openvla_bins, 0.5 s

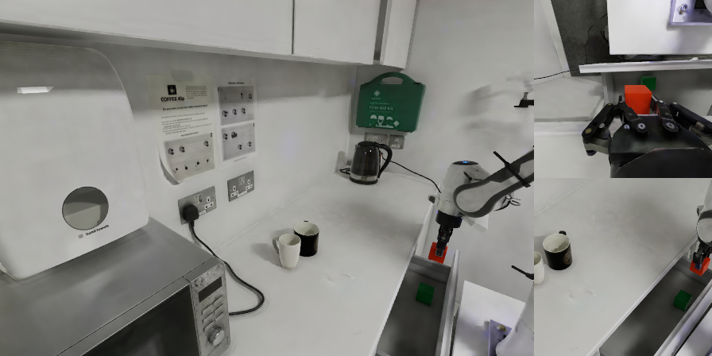R 641 268 958, 0 94 35, -63 28 -73, 50. Camera 585, -1 -93 -35

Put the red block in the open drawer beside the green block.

127 170 144 127 129 128 30
